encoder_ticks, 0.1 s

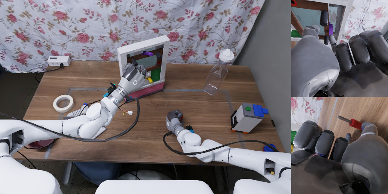R joints -12 -61 -92 -115 -107 -11 40, 530 -190 25, 65 -58 -50, -66 -75 0, 36, tips -41 -145 234, -37 -189 235, -13 -144 135, 8 -147 132, 29 -154 129. L joints -19 60 112 -122 98 47 -11, 610 57 334, 96 16 -24, 28 -65 71, 30, tips -60 146 225, -60 185 225, -25 147 126, -5 153 128, 13 161 121. Camera -9 17 968, 59 -1 -81, 1 -100 2
1916,1353,1000,739,834,1920,2506,36,-41,-145,234,-37,-189,235,-13,-144,135,8,-147,132,29,-154,129,1827,2732,3327,655,3161,2584,1921,30,-60,146,225,-60,185,225,-25,147,126,-5,153,128,13,161,121

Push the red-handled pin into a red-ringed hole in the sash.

1916,1360,1003,763,842,1918,2490,38,-41,-145,234,-37,-189,235,-13,-144,134,8,-147,132,29,-154,129,1827,2732,3327,655,3161,2584,1921,32,-60,146,225,-60,184,225,-25,147,126,-5,153,128,13,161,121
